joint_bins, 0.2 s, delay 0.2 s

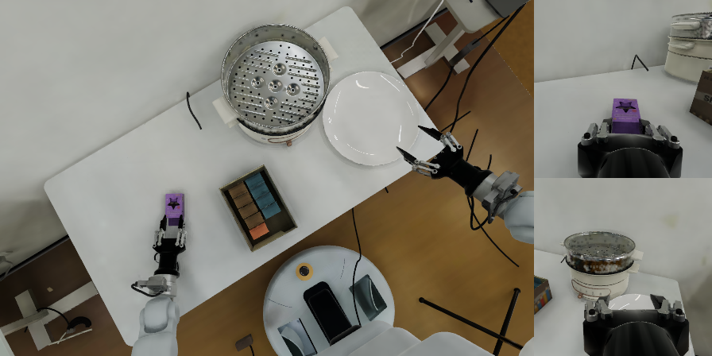R joints -84 -31 -13 130 78 44 28, 400 -362 268, 88 15 -45, 23 -97 12, 71. L joints 27 -36 52 -66 -67 -28 10, 577 285 24, 81 -46 -36, -50 -87 -1, 45. Camera 406 39 1059, 11 -6 -99, -52 -86 -1

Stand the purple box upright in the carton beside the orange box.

128 128 128 128 128 128 128 203 109 148 133 104 166 143 129 118
